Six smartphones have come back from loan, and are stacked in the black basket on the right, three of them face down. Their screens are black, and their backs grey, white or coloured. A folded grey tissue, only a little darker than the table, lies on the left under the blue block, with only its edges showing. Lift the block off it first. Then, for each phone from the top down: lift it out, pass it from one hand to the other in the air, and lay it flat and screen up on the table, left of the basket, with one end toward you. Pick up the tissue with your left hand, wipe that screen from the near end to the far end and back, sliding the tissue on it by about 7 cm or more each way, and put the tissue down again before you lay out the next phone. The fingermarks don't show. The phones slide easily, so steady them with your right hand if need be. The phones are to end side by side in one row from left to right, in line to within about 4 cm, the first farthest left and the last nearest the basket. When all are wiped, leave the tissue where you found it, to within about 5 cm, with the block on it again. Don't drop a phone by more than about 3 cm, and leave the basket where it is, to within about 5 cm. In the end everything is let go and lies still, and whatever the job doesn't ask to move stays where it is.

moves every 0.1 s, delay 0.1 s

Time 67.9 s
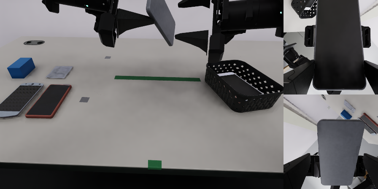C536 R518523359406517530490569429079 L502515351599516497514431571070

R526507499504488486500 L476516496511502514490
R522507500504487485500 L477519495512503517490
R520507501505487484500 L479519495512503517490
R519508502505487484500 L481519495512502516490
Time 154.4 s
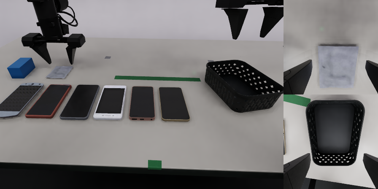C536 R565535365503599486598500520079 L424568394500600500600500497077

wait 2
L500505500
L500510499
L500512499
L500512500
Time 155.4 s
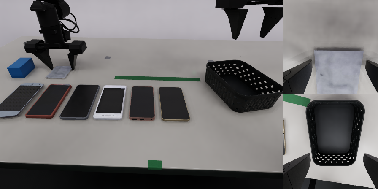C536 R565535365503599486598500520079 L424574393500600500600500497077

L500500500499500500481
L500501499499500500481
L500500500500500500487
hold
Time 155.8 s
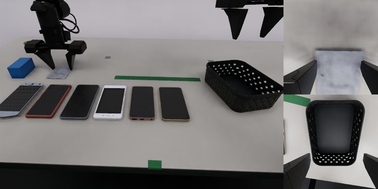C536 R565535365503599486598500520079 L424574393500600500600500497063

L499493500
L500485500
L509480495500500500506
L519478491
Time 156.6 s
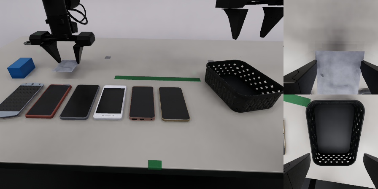C536 R565535365503599486598500520079 L435565388500600500600500497063

L532497483501499500500
L532497484
L532497484502500500500
L532498484
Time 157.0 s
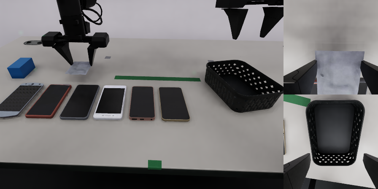C536 R565535365503599486598500520079 L448563381500600501600500497063

L532499484
L532498485
L533499483501499500500
L532499484
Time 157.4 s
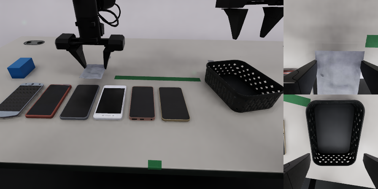C536 R565535365503599486598500520079 L461563375499600503600501497063

L531499483
L532499484501500499500
L533499484
L533499484
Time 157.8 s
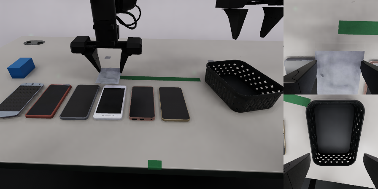C536 R565535365503599486598500520079 L474563368500600504600500498063

L533499484501500500500
L532500484
L532500484501500500500
L532500484
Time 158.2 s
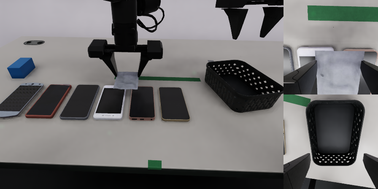C536 R565535365503599486598500520079 L487563362500600505600500498063

L532500484502500500500
L532500484
L533501484
L531501485
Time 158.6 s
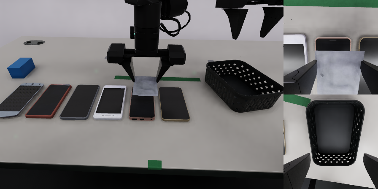C536 R565535365503599486598500520079 L500563356500600507600500498063

L519501491
L516501492501499500500
L516501492
L517502491
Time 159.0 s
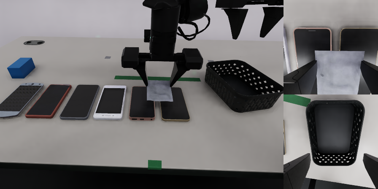C536 R565535365503599486598500520079 L508564351500600508600500498063

L514502494
L510502496
L508503496
L507503496
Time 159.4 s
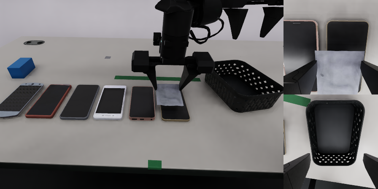C536 R565535365503599486598500520079 L514565349500600508600501498063

L505502497
L505502498
L505502498
L505502498
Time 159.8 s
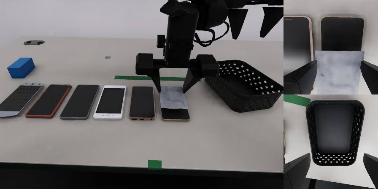C536 R565535365503599486598500520079 L516566348500600508600501498063

L504502498
L502500500
hold
hold
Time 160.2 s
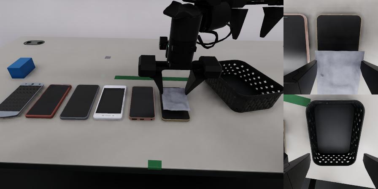C536 R565535365503599486598500520079 L517566347500600508600501498063

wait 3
L500503495
L501505490
L500510489501500500500
L501512492
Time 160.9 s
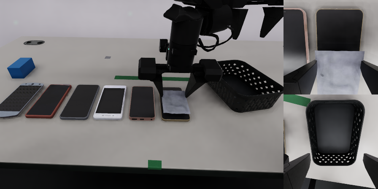C536 R565535365503599486598500520079 L517568345499600508600501498063

L500510496
L501507499
L500503504
L500501507501500499500
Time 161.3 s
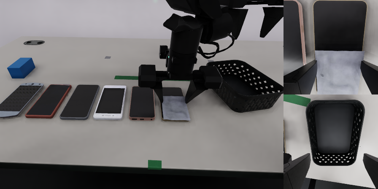C536 R565535365503599486598500520079 L517571343500600510600501498063

L500500514503500499500
L500499521504500500500
L501499528505500500500
L501500531506500500500
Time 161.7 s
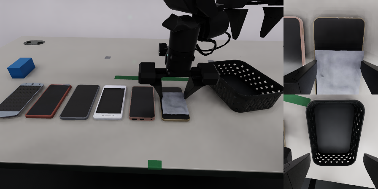C536 R565535365503599486598500520079 L517571350500599514600500499063

L501500532506500500500
L500500531506500500500
L500499529506500500500
L500499525505500500500
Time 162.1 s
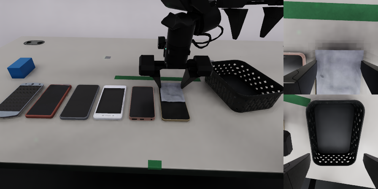C536 R565535365503599486598500520079 L517571362500598522600500499063

L501499518504500500500
L501500512
L500501501502500500500
L500500494
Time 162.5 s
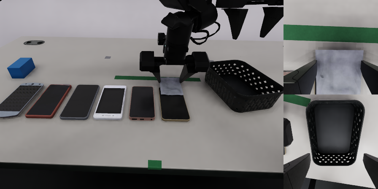C536 R565535365503599486598500520079 L517571369500596526600500499063

L499501482503500500500
L500500475505500500500
L500500469506500500500
L499500467506500500500
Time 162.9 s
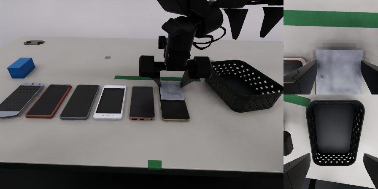C536 R565535365503599486598500520079 L517571361500595531600500498063

L499500466506500500500
L500501467506500500500
L500501472505500499500
L499500477504500499500
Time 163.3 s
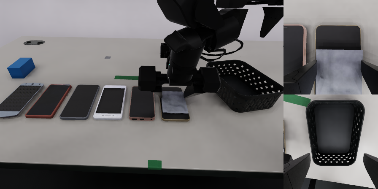C536 R565535365503599486598500520079 L517571348500592539600500498063

L499500485
L500500490502500500500
L498491496
L497481500
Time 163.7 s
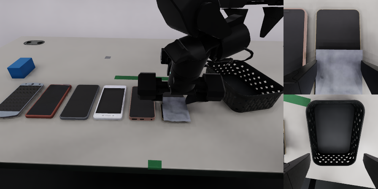C536 R565535365503599486598500520079 L517571343501591542600500498063

L494480503
L491484504
L493492503
L498497500
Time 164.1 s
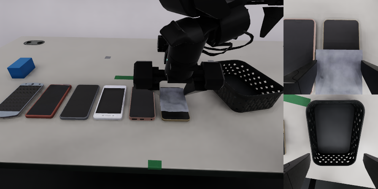C536 R565535365503599486598500520079 L515564344501590543600500499063

hold
hold
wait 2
L492500505
L484501510
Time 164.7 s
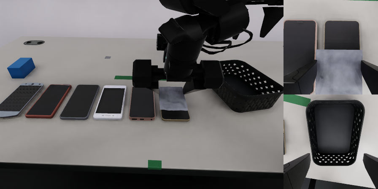C536 R565535365503599486598500520079 L514563344501590543600500498063

L475500514499500501500
L470500517
L468500517
L469500518499500500500
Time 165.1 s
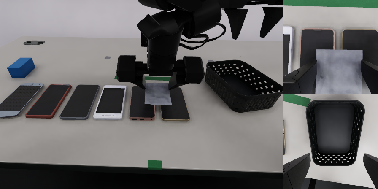C536 R565535365503599486598500520079 L504563350500591542600500498063

L470500517
L469501517
L468500517499500500500
L469500517
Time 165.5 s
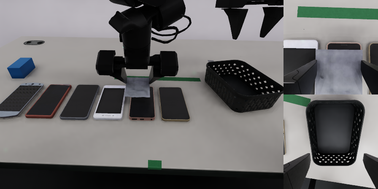C536 R565535365503599486598500520079 L491563356500591541600500499063

L469500517
L469501517499500500500
L469500518
L470500517
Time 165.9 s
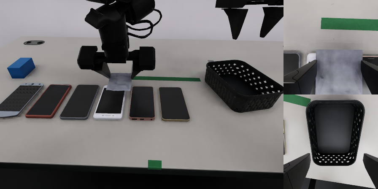C536 R565535365503599486598500520079 L479563363501592539600500499063

L469500518499500501500
L469500517
L469500517
L469500517499501500500
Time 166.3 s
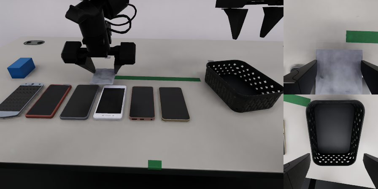C536 R565535365503599486598500520079 L466563370500593538600501499063

L469500518
L469500518
L469500518499500500500
L469501517
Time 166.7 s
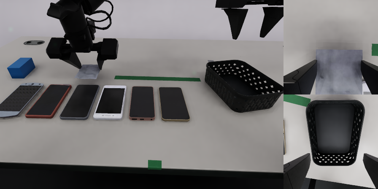C536 R565535365503599486598500520079 L454563377501593537600500498063

L469502518
L469503517499500500500
L470503518
L470503518499500500500
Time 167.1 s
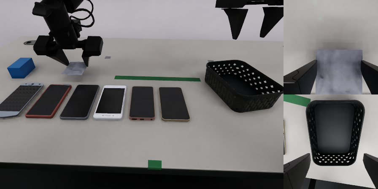C536 R565535365503599486598500520079 L442564384501594535600500498063

L469505517
L469506517499500501500
L473509515
L476511514499501500500
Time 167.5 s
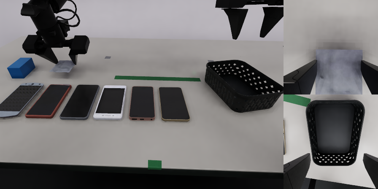C536 R565535365503599486598500520079 L429567391500594534600500499063

L485514509
L492515505
L498513501
L498508501
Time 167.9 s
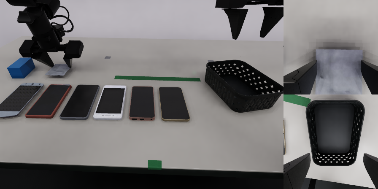C536 R565535365503599486598500520079 L424572394501594533600500498063

L499505500499499500517
L500502500500500500517
L500501500500500500512
hold
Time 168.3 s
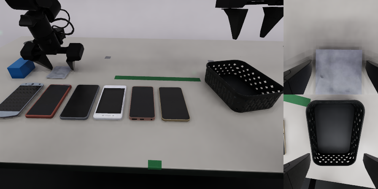C536 R565535365503599486598500520079 L424574394501594533600500498078

L500492500
L500485500
L500473500
L499467499
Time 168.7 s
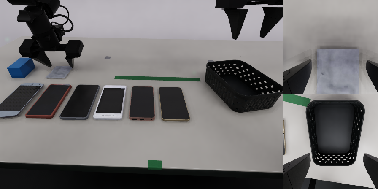C536 R565535365503599486598500520079 L424570394501595533600500498078

L489468498
L480474497
L471485496499499501500
L468492496
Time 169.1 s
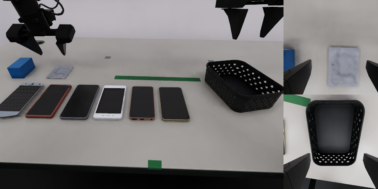C536 R565535365503599486598500520079 L419558393500595533600500499078

L465499495499499500500
L466501496
L480502497
L483502497500499500500
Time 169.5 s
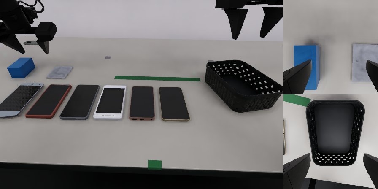C536 R565535365503599486598500520079 L405557391500595532600500500078

L483503497
L481503497
L486502498
L489502499
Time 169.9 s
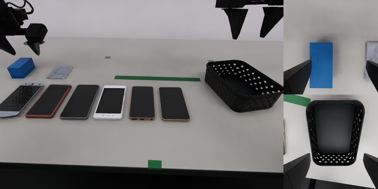C536 R565535365503599486598500520079 L399558390500595532600500501078

L490502499499499500500
L492501499
L493500500
L494501499
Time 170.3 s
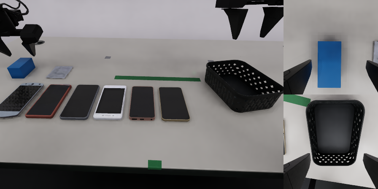C536 R565535365503599486598500520079 L395559390500595531600500502078

L494501499
L494502499
L495502499
L498501500
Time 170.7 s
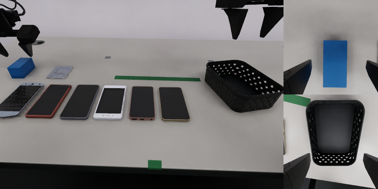C536 R565535365503599486598500520079 L393559389500595531600500502078

hold
hold
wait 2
L499505500500500501479
L500511500500500500479
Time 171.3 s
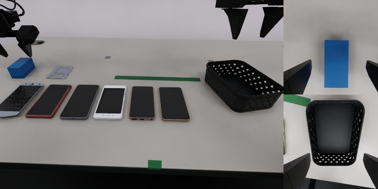C536 R565535365503599486598500520079 L393560389500595531600500502075

L499517499500500500487
L499520498
L499518498
L500514499
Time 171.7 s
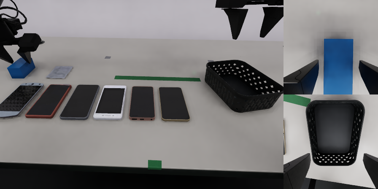C536 R565535365503599486598500520079 L393566389500595531600500502059

L499510499
L499506499
L500503499
hold
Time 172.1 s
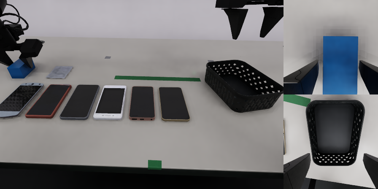C536 R565535365503599486598500520079 L392569389500595531600500502059

L500501500500500500471
L500501500500500500471
L500500500500500501481
L500500499500500500490
